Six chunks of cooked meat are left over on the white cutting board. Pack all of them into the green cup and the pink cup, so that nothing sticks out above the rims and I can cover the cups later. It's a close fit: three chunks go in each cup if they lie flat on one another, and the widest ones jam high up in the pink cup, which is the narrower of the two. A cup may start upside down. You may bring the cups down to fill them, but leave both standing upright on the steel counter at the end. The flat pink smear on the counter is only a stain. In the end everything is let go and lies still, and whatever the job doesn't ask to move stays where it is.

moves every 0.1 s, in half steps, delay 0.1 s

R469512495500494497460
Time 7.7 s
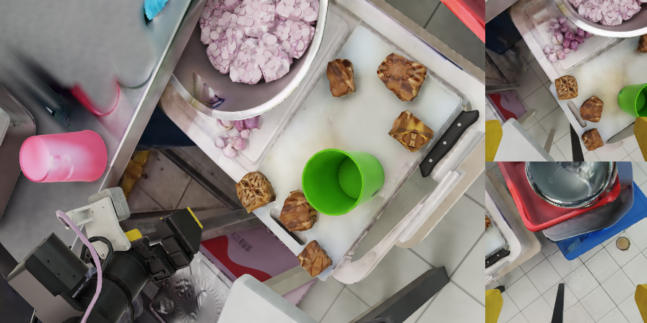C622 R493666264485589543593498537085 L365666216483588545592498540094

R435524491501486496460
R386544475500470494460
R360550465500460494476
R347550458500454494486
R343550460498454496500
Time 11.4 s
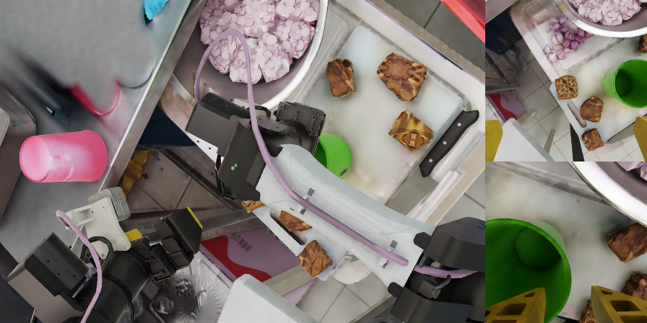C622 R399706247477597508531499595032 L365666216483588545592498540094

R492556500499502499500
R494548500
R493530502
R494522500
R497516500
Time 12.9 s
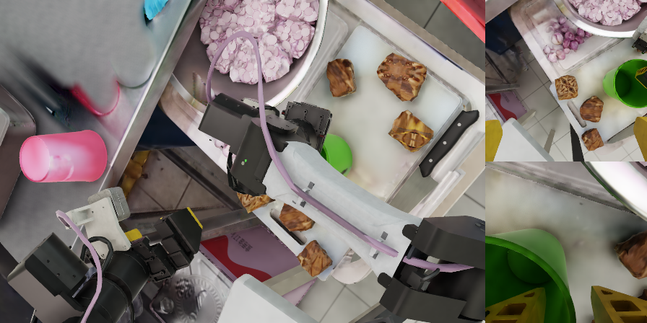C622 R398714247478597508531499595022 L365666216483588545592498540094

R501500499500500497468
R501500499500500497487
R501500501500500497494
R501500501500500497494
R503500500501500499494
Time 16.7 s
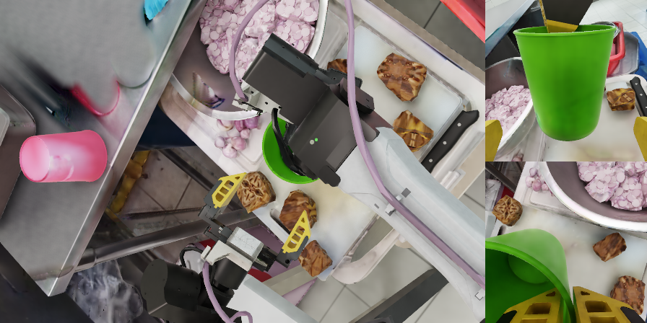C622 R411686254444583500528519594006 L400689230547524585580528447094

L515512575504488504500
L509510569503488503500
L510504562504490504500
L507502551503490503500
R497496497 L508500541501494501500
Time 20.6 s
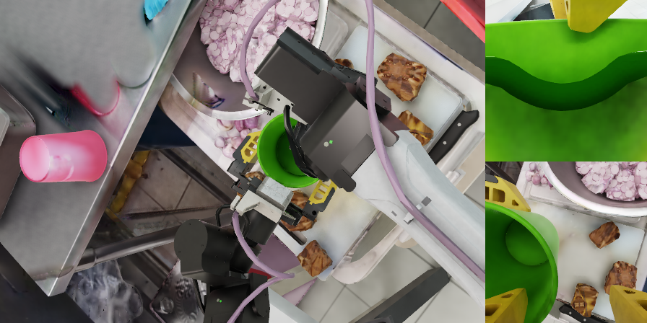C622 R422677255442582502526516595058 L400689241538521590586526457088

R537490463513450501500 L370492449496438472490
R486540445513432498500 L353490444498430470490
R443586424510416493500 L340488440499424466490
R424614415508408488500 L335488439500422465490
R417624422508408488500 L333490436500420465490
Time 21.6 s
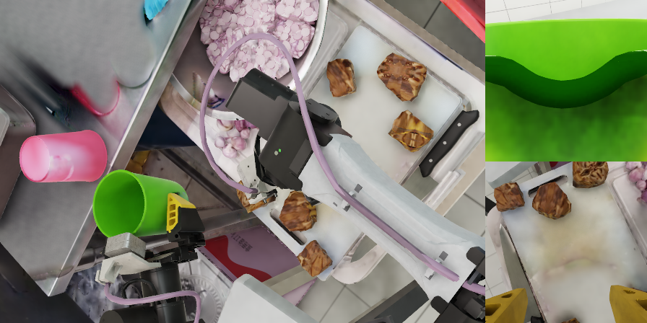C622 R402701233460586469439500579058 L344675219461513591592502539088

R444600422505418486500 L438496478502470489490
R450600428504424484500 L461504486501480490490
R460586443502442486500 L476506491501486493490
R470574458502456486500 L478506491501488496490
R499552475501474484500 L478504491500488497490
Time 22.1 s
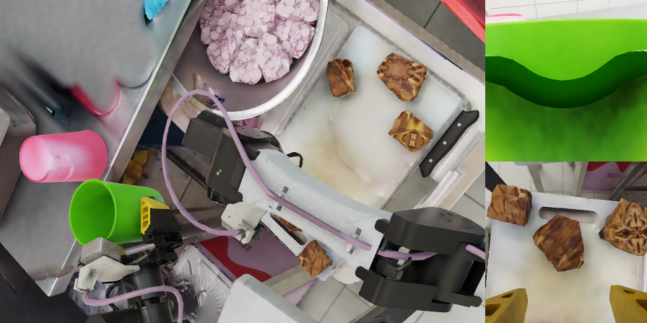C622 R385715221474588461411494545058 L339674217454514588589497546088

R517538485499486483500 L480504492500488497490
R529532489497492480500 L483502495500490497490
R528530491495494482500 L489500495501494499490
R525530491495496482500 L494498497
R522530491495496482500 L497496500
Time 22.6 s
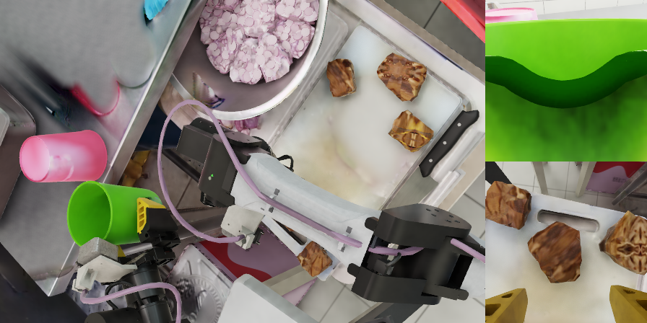C622 R385716220477589460409494540058 L337675216450515585586496551088

R518528492495498485500 L500496500
R515522492497498489500 L501496501
R511512494498500493500 L501496501
R507504496 L501496501
R504504496
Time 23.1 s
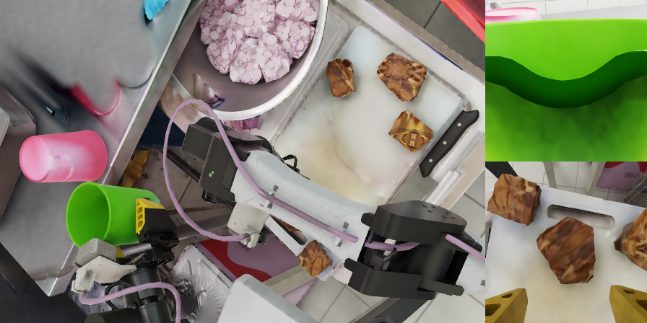C622 R387719220483590459408500539058 L336675216450515585586496551088

R503504497
hold
hold
hold
R499496501
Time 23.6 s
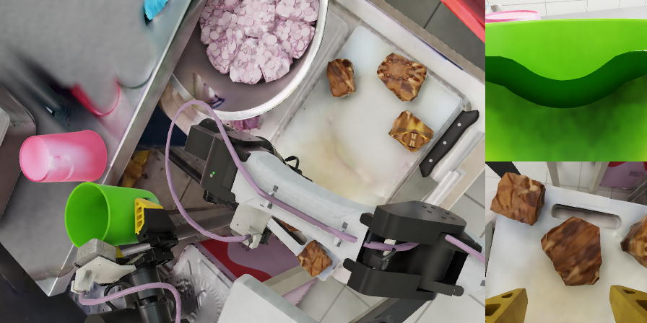C622 R388720219484590458408502539058 L336674216450515585586496551088

R499496501
R497496500
R496494502
R496494502
R496494502
R487500496502502504517
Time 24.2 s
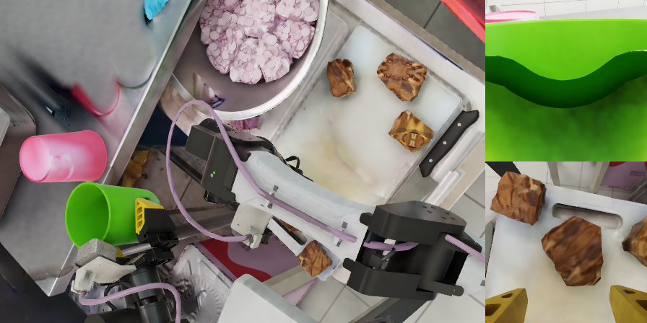C622 R388721219484590458408502539058 L337674216450514586586496551088

R478506491500502506517
R474516481500502506509
R475526474502500504500
R479538475
R482542481
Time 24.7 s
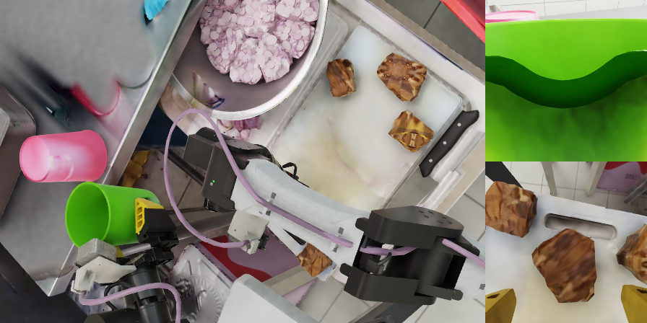C622 R384724215483590459408500539075 L337674216450514586586496551088

R488544489499500501500
R494546495
R498538496500500500500
R500532494499500499500
R496514496
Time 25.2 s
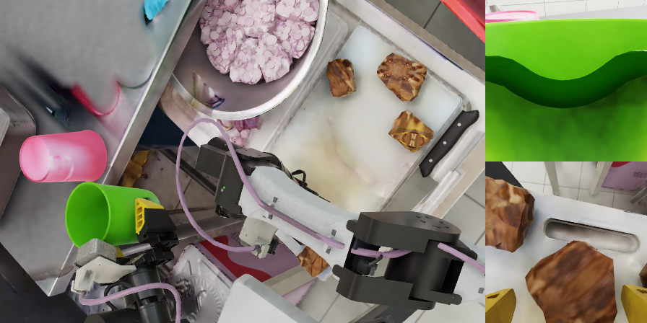C622 R385732213484590459408501539075 L336674216450514586586496551088

R494508497
R497508497
R499508499
R500508497
R501508499
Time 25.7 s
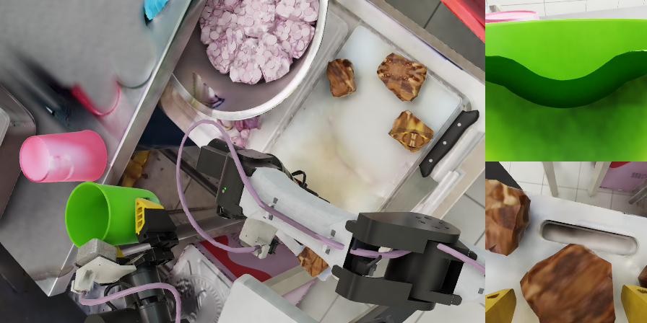C622 R384732213483590459408500539075 L336674216450514586586496551088

R501508499
R501508499
R501506499
R501506499
R501506499
R501506499
R501506499
R501504499
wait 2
R500502497500500500460
R501502499500500500460
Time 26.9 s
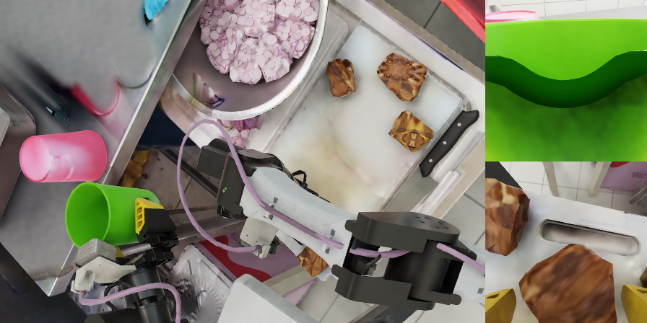C622 R384732213483590459408501539057 L336674216450514586586496551088

R500500500500500500460
R500500500500500500460
R500500500500500500460
R499500499500500500460
R513474495498500493490
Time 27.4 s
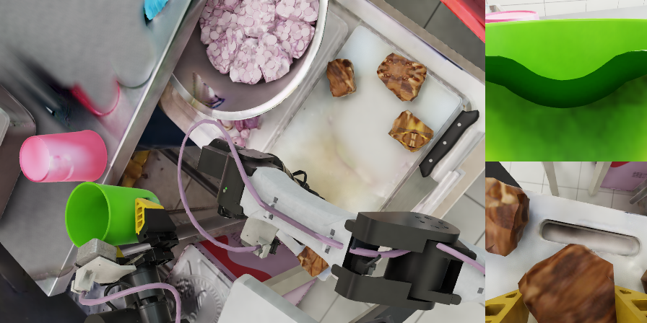C622 R385732213485590458408502539053 L336674216450514586586496551088

R525448491495500487490
R518408498498506493490 L501502501
R504374507502512504490 L503502503
R532356522503536506490 L540506527502526507490
R568344533503556503490 L578512551505552513490
R602330538503570503490 L618538570505576513490
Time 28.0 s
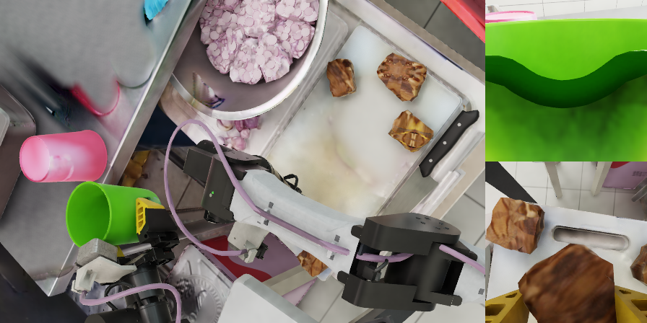C622 R393717213485590459415510552053 L342676220460513591591497540088

R602318555507574510490 L644558578505590513490
R605328555510574510490 L653570567503592511490
R610346549510572504490 L656570556505590513490
R607364541509566503490 L651558543510584515490
R604372538507560504490 L648554538515576517490
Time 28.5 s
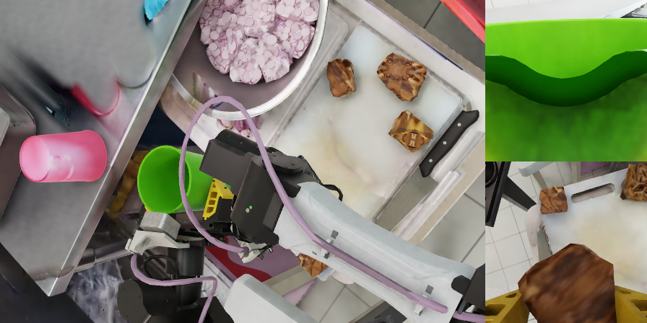C622 R411691220469590471442507581053 L367691231509513599600497492088

R583392534507548507490 L649534525522566512490
R565410531509536508490 L655516517528556505490
R539438520509524505490 L646510508525546499490
R522454515510514507490 L636514504521538492490
R512458511510508510490 L603516504513526493490
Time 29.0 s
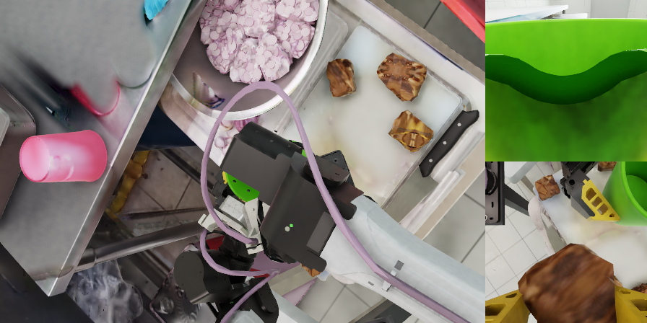C622 R422680224465591478460507592053 L397701235546505588589497454088

R509458511512506511490 L578518502507518493490
R507458513512504511490 L538504503507508496490
R507458513512504511490 L514496502507500498490
R507460510510502512490 L501494501
R506470505507502510490
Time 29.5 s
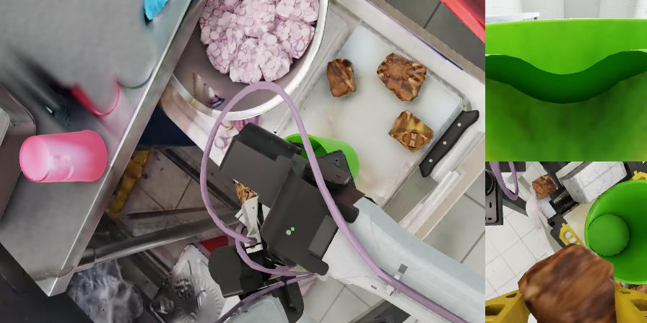C622 R422677225462591481462503592053 L407703235555501584584497445088

R503486503504500504490
R497500503 L501506499
R494506503 L501506499
R496508502 L501504499
R496508502 L503504500
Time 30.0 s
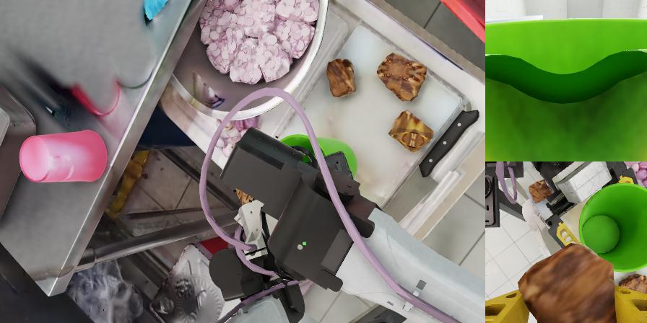C622 R423674225459590484463500593053 L407703235554500584584497446088

R496510502 L501504501
R496510502
R497508500
R497504500
hold
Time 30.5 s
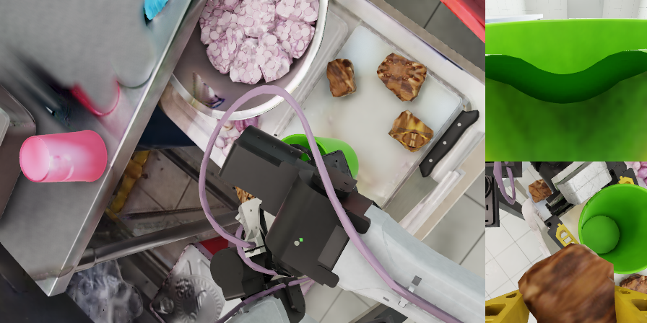C622 R423675225460590483463501593053 L407703235554501584584496447088

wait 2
R483500506
R465498514497500500490
R437498529
R421498541499500501490
R423506538
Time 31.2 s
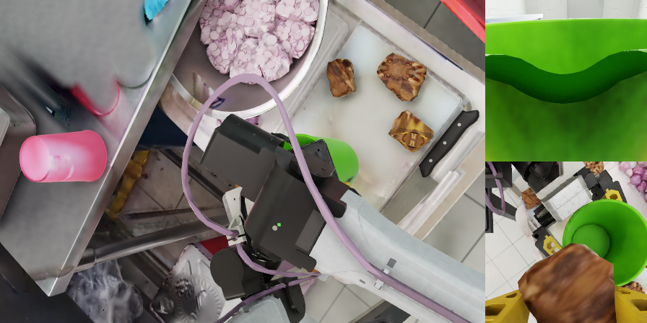C622 R414674230460590484463500593053 L407704235554501584584496447088

R436514530
R461532515499500501490
R475546509502500504490
R492552500500500503490
R496538499503500506490
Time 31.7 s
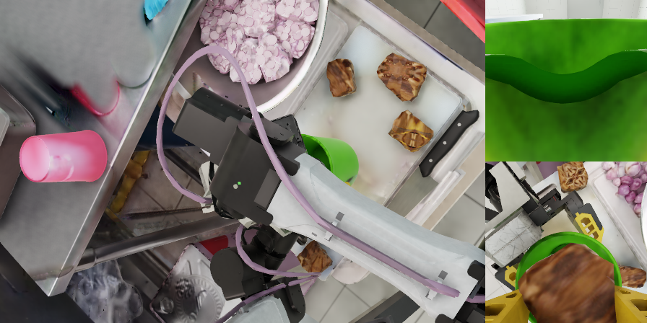C622 R405685235464591481463504593053 L407704235554501584584496447088

R499508499505500510490
R501494496506500511490
R501486496505500510490
R501486496503502508490
R501484496503502506490
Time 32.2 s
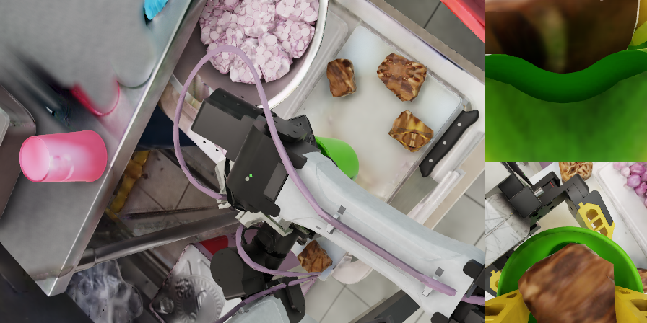C622 R405689235463591482463503593053 L407704235553501585584496447088

R504484496503500506490
R504484496503500506490
R504484496503500506490
R504486496
R501488496
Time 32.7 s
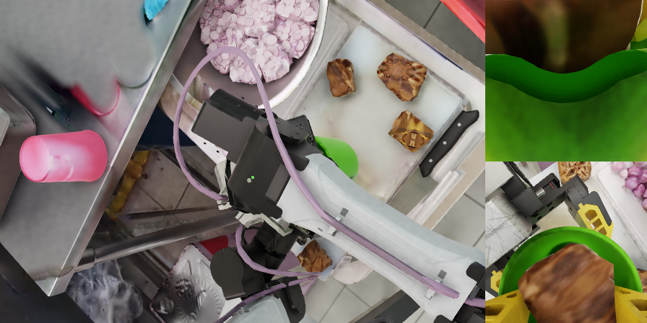C622 R406688235461590483463502593053 L407704235553501585585496447088

R500496497
hold
R499504499
hold
hold
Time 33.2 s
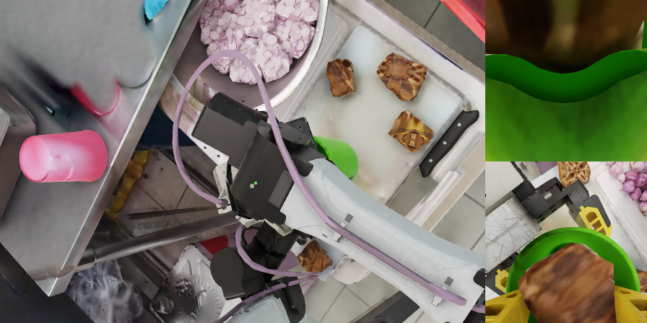C622 R406687234460590483462501593053 L407704235553501585585496447088

hold
R499502501499502499514
R499502501500500500513
R499502501500500500512
R500500500
R500502500
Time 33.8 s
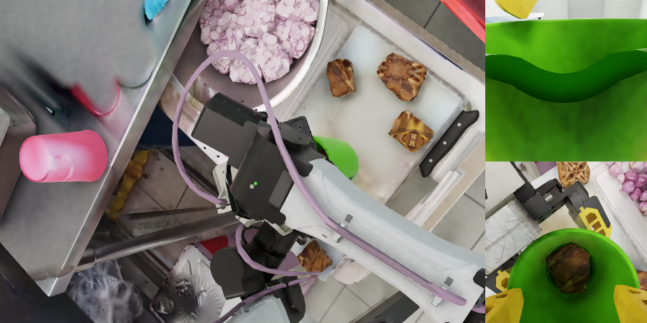C622 R405687234460590483463500593065 L407704236553501585585495447088

hold
R507478498497500497500
R511456497497500494500
R547442503499498499500
R584456510
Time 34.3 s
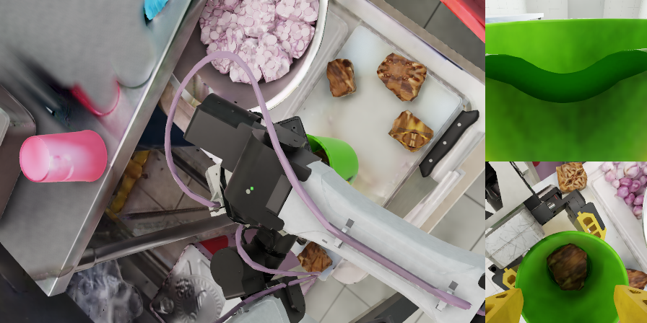C622 R405678235456589485463497593065 L407704236553501585585496447088

R615494523497506494500
R624500537499514501500
R587530560502544510500
R537552587505572515500
R503586599503588514500
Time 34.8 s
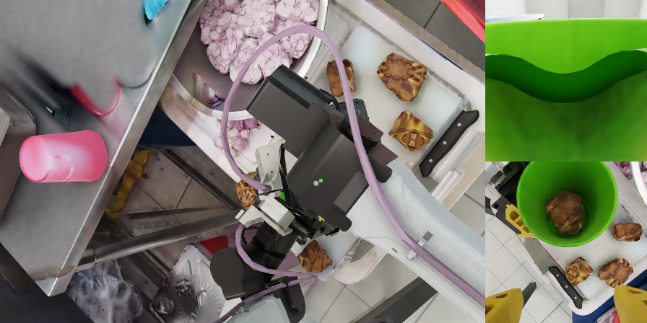C622 R428682242456590493481499598065 L407704236553501585585496447088

R491604609503594511500
R495610608503596511500
R502604609506598511500
R506596599507590510500
R507590589506580508500
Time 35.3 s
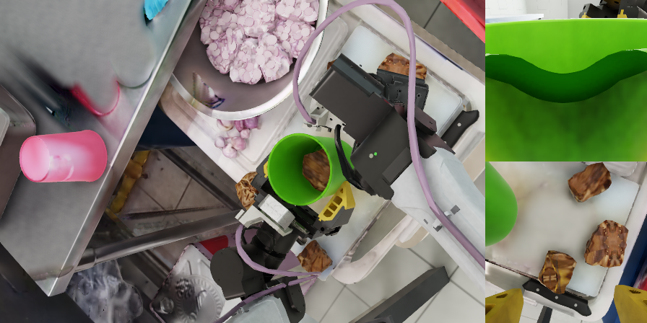C622 R431709257461591517539500592065 L407704236553501585585496447088

R505578571504562504500
R506574555500548500500
R504552537501530499500
R504532525501520499500
R503518520503512500500
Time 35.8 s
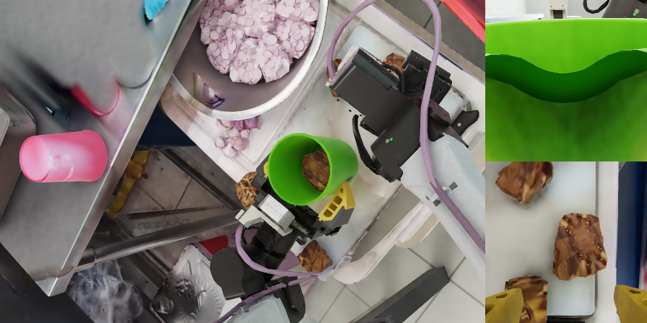C622 R432717262465590525558500581065 L407704236553501585585496447088

R503516517501508499500
R505518513
R506520511
R506518508
R506514505
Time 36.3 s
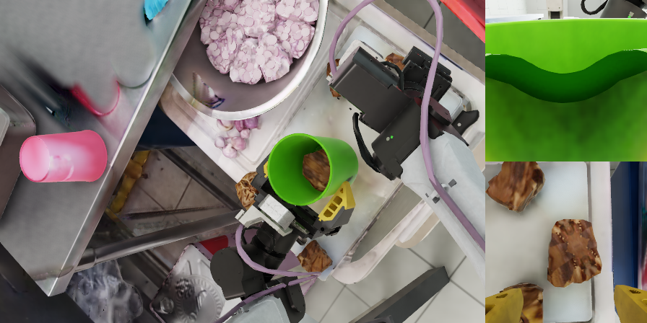C622 R432719264466590526561500579065 L407704236553501585585496447088

R504508501
hold
hold
hold
hold
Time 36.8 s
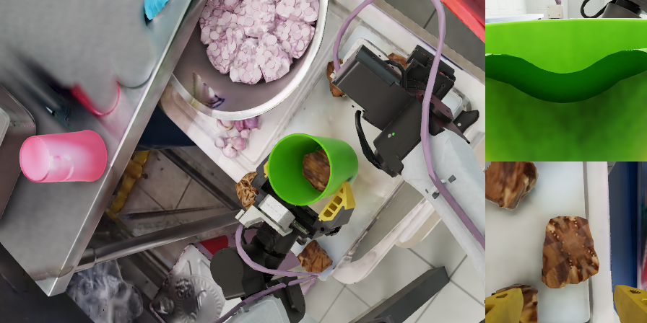C622 R432720264467590527562499579066 L407704236553501585585496447088

R488506513501508501508
R475514529504516504508
R468530534504516504505
R463532537504514507500
R467530529504508507500
R472528521506504505500
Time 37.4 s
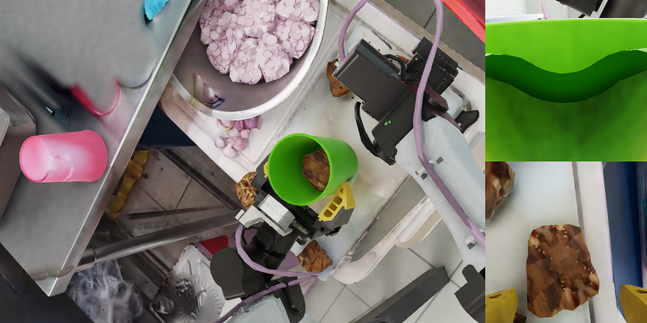C622 R430729268470591528568499574073 L407704236553501585585496447088

R479522513504502504500
R486520506
R492514500
R494508497
R491502497
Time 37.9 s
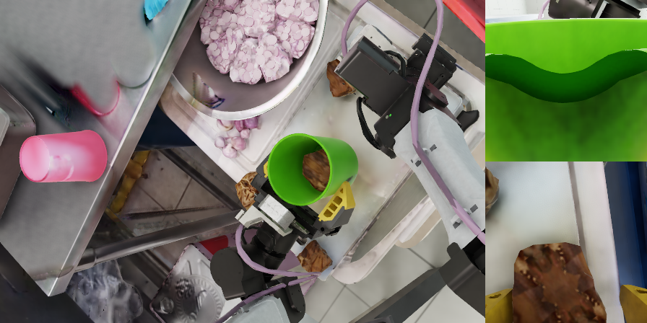C622 R429732270469590530569499573073 L407704236553501585585496447088

R491500497
R494502497
R497502497
hold
hold
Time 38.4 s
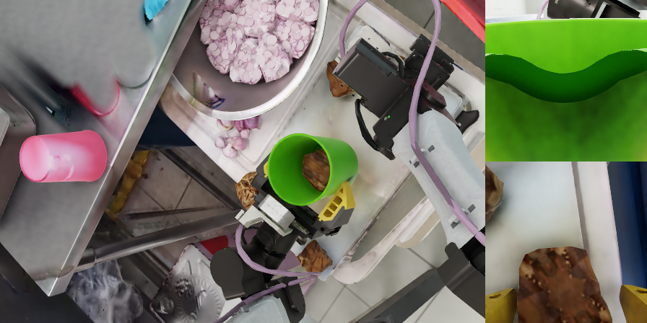C622 R428733270469590530568499573073 L407704236553501585585496447088

hold
R500500500499498499460
R500500500499500499460
R500498500499500499460
R500498500499500499460
R500498500499500499460
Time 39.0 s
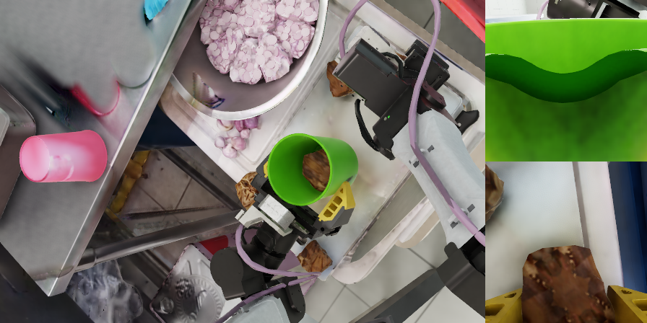C622 R428733270469590530568499573054 L407704236553501585585496447088

R500498500499500499460
R514480488493500493490
R525460477488500486490
R520420472488490489490
R511382474494480495490
